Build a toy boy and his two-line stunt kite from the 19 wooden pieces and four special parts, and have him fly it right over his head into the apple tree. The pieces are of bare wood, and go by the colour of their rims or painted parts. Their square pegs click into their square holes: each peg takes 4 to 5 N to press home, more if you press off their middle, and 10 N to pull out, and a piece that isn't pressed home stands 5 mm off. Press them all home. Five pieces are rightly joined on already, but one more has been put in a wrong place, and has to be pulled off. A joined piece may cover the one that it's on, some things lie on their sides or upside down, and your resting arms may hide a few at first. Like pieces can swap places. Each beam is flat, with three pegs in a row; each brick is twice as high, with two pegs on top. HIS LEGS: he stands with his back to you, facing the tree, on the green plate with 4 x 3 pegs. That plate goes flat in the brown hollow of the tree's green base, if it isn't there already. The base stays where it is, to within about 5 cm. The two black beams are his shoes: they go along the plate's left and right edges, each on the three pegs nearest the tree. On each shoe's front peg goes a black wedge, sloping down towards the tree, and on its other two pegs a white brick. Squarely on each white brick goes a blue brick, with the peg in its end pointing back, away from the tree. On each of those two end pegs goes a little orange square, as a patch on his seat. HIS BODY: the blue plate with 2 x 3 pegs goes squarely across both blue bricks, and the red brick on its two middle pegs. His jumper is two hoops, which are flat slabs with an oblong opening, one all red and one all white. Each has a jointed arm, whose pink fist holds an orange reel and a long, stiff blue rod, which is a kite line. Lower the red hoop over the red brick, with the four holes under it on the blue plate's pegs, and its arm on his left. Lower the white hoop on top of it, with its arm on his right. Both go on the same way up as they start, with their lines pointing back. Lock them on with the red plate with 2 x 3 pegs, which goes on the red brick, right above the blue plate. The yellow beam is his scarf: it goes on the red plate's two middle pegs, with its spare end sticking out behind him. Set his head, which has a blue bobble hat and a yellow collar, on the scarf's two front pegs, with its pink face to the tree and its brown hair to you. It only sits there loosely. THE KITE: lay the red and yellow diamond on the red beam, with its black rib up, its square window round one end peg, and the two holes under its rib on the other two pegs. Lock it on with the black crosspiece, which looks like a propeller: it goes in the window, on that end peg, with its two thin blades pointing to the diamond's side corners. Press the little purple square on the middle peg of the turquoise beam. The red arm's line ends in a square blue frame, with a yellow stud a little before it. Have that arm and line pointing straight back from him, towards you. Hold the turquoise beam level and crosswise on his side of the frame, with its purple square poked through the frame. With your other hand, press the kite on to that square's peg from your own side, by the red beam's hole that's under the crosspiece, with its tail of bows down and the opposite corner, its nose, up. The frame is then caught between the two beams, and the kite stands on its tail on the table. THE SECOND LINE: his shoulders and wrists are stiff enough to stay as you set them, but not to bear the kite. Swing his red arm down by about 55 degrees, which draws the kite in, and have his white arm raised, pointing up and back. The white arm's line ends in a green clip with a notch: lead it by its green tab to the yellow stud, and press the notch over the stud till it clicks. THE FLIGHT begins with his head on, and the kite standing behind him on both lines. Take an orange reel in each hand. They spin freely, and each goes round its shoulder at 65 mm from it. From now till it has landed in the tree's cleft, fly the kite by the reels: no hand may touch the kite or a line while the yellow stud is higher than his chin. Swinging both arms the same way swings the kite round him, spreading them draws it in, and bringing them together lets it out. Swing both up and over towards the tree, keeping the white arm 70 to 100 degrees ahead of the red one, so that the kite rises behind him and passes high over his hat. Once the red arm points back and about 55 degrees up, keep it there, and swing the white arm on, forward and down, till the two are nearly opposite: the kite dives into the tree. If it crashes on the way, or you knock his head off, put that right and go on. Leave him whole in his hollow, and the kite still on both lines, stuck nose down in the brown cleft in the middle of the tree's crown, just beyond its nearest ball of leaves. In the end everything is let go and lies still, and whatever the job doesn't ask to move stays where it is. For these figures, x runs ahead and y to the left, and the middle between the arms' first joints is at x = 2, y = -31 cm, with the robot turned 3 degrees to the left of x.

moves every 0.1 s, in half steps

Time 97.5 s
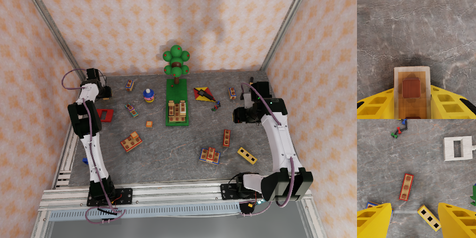C559 R569688364498592540600500505056 L388738437493587548599500514031

L503500499500500500470
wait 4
R489512526506496496500 L504472502502500501490
R478522549510494494500 L506442505506500501490
R469532572516490490500 L509412509508500502490
R479534561511494492500 L505414507508500502490
R477542564513496491500 L530410504508500502490
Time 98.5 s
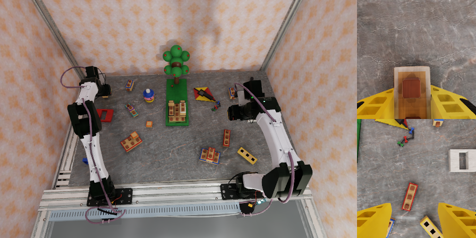C559 R565690370497590544599498510056 L387735438493586550599500514031

R470540570519496489500 L555418494
R460546576521494488500 L571416488503500499490
R452548579523494489500 L583408486503500499490
R449544580528496489500 L580408478500498500490
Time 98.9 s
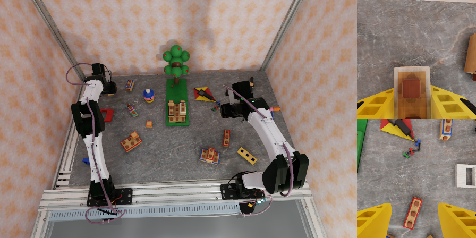C559 R557696379498586552599493516056 L399730439496586551599499510031

R446540576529496492500 L572416473
R442540572530496493500 L568422467497496501490
R437540567532496494500 L569420465
R437538560531496495500 L567418464
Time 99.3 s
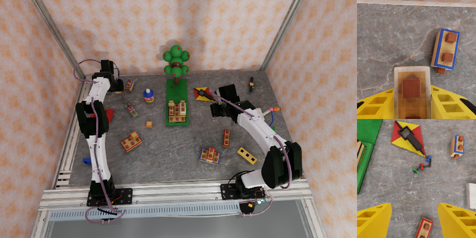C559 R547702387496579561597489521056 L411724438497586550600498508031

R431536553532498498500 L569416461501494503490
R429534549536498500500 L571418457502496501490
R428532542535498502500 L564422456
R425532534534498504500 L563422455
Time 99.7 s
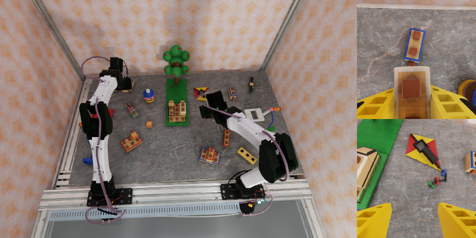C559 R534708391493571570596486525056 L424717435499586551600498506031

R424528527538500505500 L562422452499494502490
R425526521537500507500 L559424449499494502490
R424524509536500509500 L561422445
R425520503536500513500 L559420444504494502490
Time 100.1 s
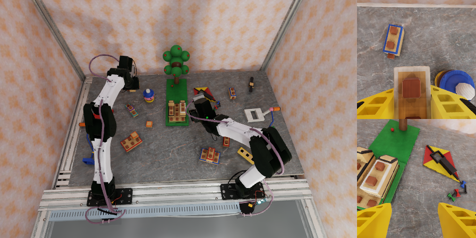C559 R521713392487561578595485528056 L436712431500586550600497505031

R427518495536500513500 L554422444504494502490
R430518483536502518500 L557436444501494503490
R434518476535502520500 L560450447501494503490
R441516471534502521500 L557464448498494504490
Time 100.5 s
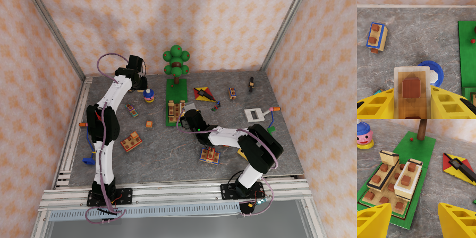C559 R508717387479550584594487531056 L448708426501586551600497503031

R451518464531502522500 L561474445498494504490
R460522455530502524500 L561476445498494504490
R468524453528504525500 L555476447501494503490
R476522445525504526500 L555472447503494504490
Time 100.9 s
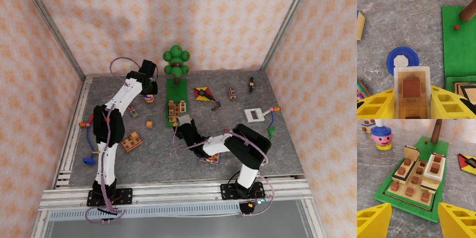C559 R500724378472540587594491534056 L461711420502588548600497501031

R486518439524504528500 L556472445504494502490
R493512438524504528500 L553466453506492501490
R501502462520506523500 L554464451508494502490
R509490487515508519500 L555464452511494501490
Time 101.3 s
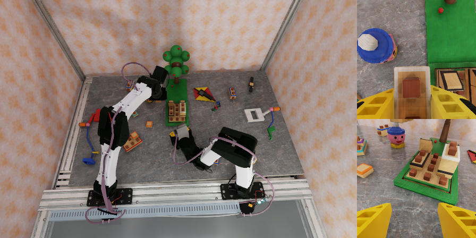C559 R496728369466531589593496536056 L473714412502589546600498500031

R515482501511510514500 L550464453511492501490
R518490500507508508500 L553464453512494499490
R519500498504506504500 L553464453513494500490
R517502497504506502500 L545464455513492500490
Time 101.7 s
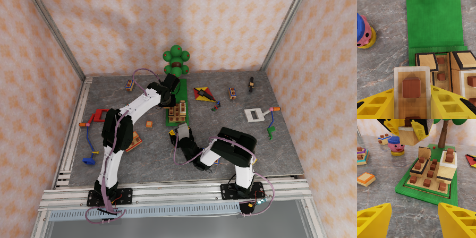C559 R496725370466527590594499535056 L484717404502589545600499498031

R518504496504506502500 L533474465512492499490
R520506496504506502500 L521480477511492501490
R520506496504506502500 L504480488511490501490
R518506496502506501500 L495482497511490501490
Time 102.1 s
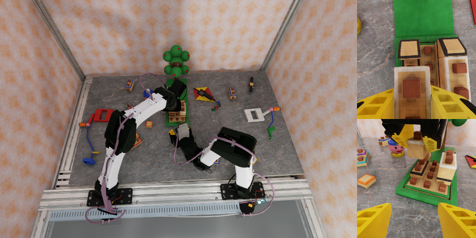C559 R496725370466526590594500535056 L489720400502589546600499498031

R520508496 L493488501510492503490
R520510496 L490492502507494504490
R518510496 L492492503507494504490
R520510496 L493492501507496504490
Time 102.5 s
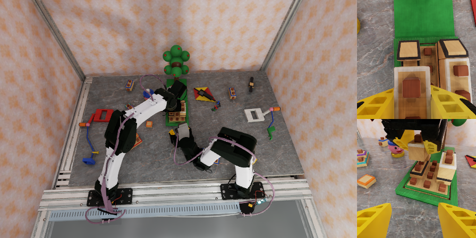C559 R496725370466526590594500535056 L489721401502588547600498499031

R520510496 L491500500504496504490
R520510496 L489504499504496504490
R520510496 L490506502504496504490
R518510496 L490508502504496504490
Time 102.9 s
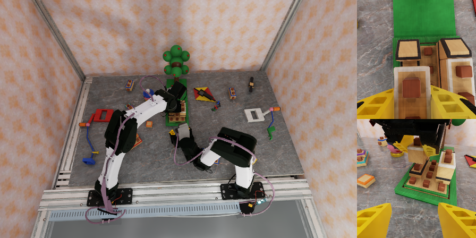C559 R496725370467526591594500534056 L489723401502588547600498499031

R515508496 L490502502504496504490
R510504498 L490500502504496504490
R507504499 L489498499504496506490
R506506496 L487498498502496505490
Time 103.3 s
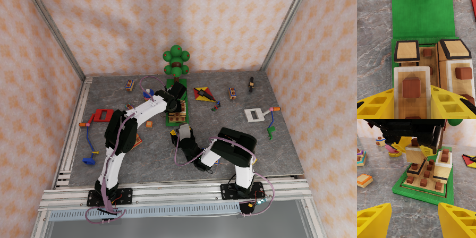C559 R497725370468526591594500533056 L490723401503588548600498499031

R506506496 L487498498502496505490
R506506496 L487498498502496505490
R505506498 L487498498502496505490
R505506498 L487498498502496505490
R505506498 L487498498502496505490
R504506497 L487496498502496505490
R504506497 L489496499502496505490
R504506497 L494494499
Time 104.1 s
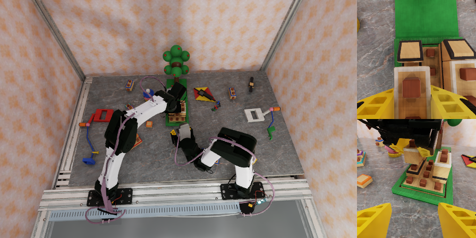C559 R498725370468525591594500533056 L489723401501587549600499500031

R504506497 L495494497
R504506497 L497494496
R504506497 L497496496
R504506497 L497496496
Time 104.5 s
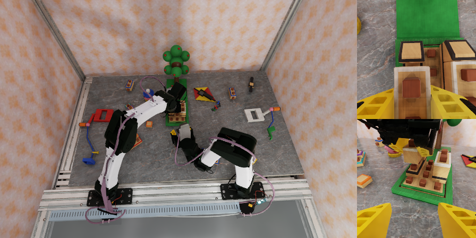C559 R498725370468525591595500533056 L488723401500587549600500500031

R504506497 L497496496
R501504498 L497496496
L497496496
L498496495
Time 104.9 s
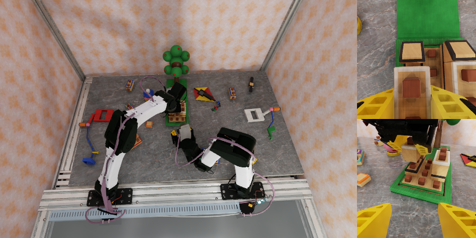C559 R498726370469526592595499532056 L488723401500587549600500501031

L498496495
L500496496
L499502497
L498512504501500503490
L499518506
L499518506
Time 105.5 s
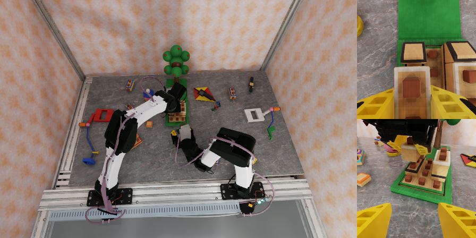C559 R498726370469526592595499532056 L488723402499587549600500501031

L502518505
L502518505
L501518503
L501518503
L501518503
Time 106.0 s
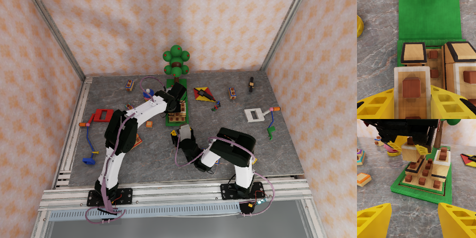C559 R498726370469526591595499532056 L488723402499587550600501501031

L502516505
L503516504
L501516503
L501514503
L501514503
L501514503
L501514503
L501514503
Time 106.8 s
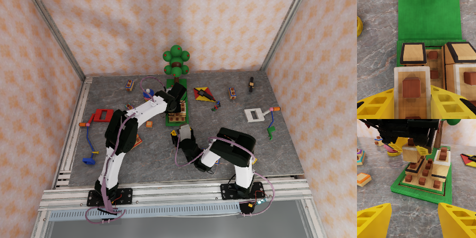C559 R498726370469526591595499532056 L488724402499587550600501501031

L501512503
L499508502
hold
hold
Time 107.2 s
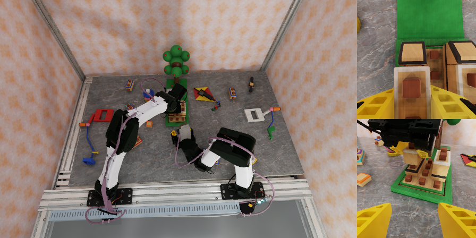C559 R498726370469526591595499532056 L488725402499587550600501501031

hold
L498504499
L498506499
L497508501
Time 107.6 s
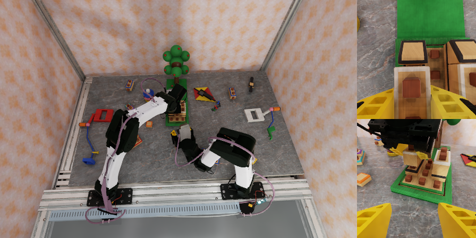C559 R498726370469526591595499532056 L488726402498587549600501501031

L499508502
L499510502503500499490
L499512502
L498510499
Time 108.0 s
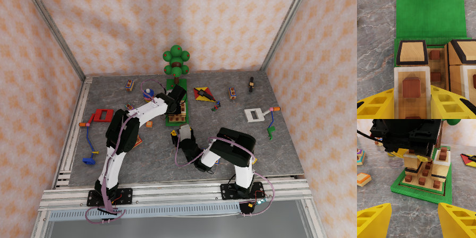C559 R498726370469526591595499532056 L488728402499586550600501502031

L498502499
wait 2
L498502499
L500506500
L500510500496502500490
L500512500
L498532495491502500490
L498554490486502502490
L496574485481504502490
L495594478476504504490
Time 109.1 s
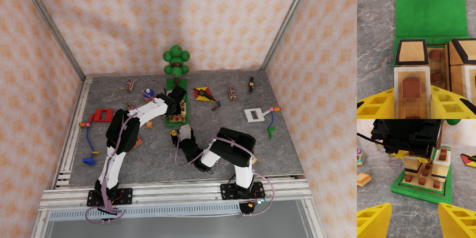C559 R498726370469526591595499532056 L488729402499586550600501501031

L492612471471504504490
L488626465469504505490
L488622465469502505490
L487620467470502505490
L492590476478502505490
L496558485485502504490
L499536488490502502490
L503512495496502500490
L503514495494502499490
L503514495494502499490
L503516495494502499490
L503514495494502499490
L503514495494502499490
L503514495494502499490
L503516495494502499490
L503514495494502499490
L503514495494502499490
L503514495494502499490
L503514495494502499490
L503514495494502499490
L503514495
L502508496497502501514
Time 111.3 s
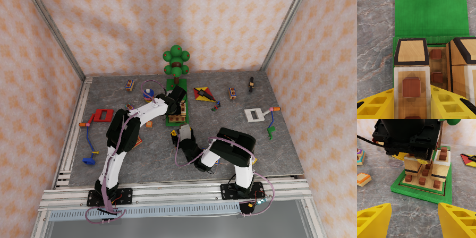C559 R498726370469526591595499532056 L488730402499587550600501501031

L499500502500500500506
hold
L499488502
L502448501506500496500
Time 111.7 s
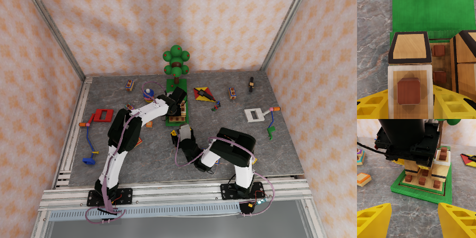C559 R498726370469526591595499532056 L488733402498588548600502501037

L504416500510500494500
L505392498513500493500
L504370491513500493500
L503350486513498491500
L501358489514498489500
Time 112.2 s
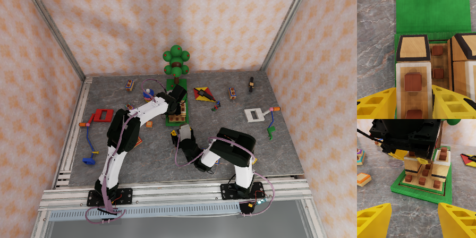C559 R498726370469526591595499532056 L488727401498588547600502501037

L489356486513498491500
L477362479511498492500
L451370478507498495500
L429372480507498495500
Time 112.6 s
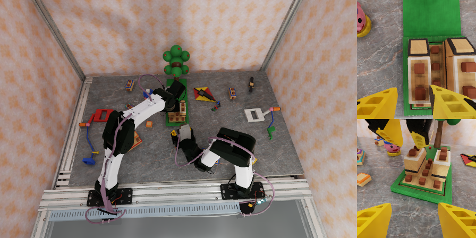C559 R498726370469526591595499532056 L485717399498588548600501501037

L419380482507500495500
L406396478505500498500
L402414469500502500500
L409424463499504502500
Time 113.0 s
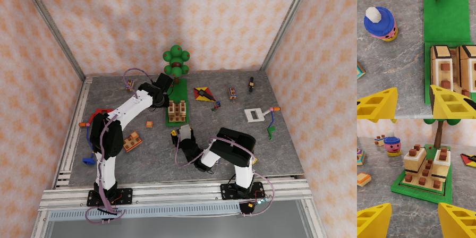C559 R498726370469526591595499532056 L474708399498588548600500503037

L411424458499506502500
L411420454500506500500
L414418453503506499500
R494480517502500501506 L421422452503506499500
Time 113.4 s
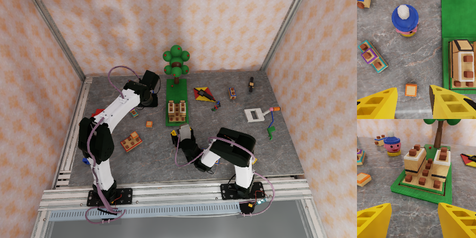C559 R498726370469526591595499532057 L459703395497589545600502503037

R487460536502502501506 L430428452503506499500
R480442553 L436436450503506499500
R481430560502502501500 L436440448503506499500
R491426563499502497500 L430440438503506499500
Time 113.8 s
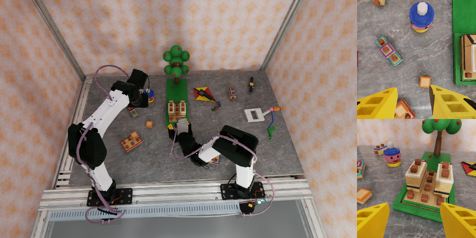C559 R495720375470523593595502530061 L451699391497590544600502502037

R496428563496500491500 L426436434504506497500
R501434561493500487500 L426436429504506497500
R509434558492500485500 L427438426504506497500
R515436555492498485500 L431444419504508497500
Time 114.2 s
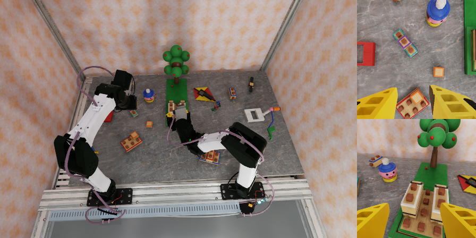C559 R494709386474523594596502527061 L439694385497590543600502503037

R518436549492498485500 L435450416503508499500
R525450553488498483500 L437456411503508499500
R531464558485498481500 L443462409503508499500
R535478555485498481500 L447470409501508498500
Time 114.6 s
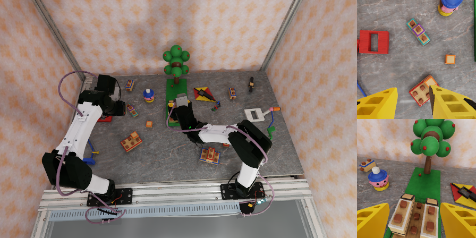C559 R497702397478529593597497524061 L426690373498591542600501502037

R542496559480500481500 L452474407501508498500
R546514561479498480500 L458478405501510498500
R547526563477498479500 L461482403501510498500
R554540563473500478500 L478480427503508499500
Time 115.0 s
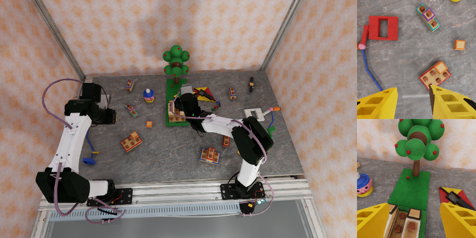C559 R504700407484536592598493520061 L418690362498592540600501502037

R556548559470498479500 L495480451503508499500
R556540554471498481500 L506482470504508497500
R561534553472498484500 L506484474504506497500
R564532550473498487500 L505484476505504498500
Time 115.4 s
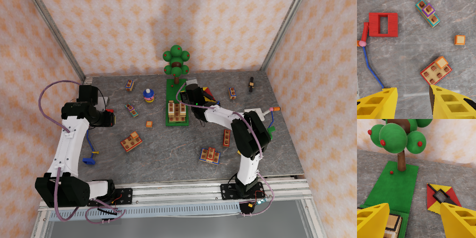C559 R514704417490547588598489517061 L418689360500592540600501499037

R563532545472498488500 L503484477505504498500
R569536541471498490500 L503484477
R571534537471498490500 L503482477505502498500
R571534533470498492500 L503482477
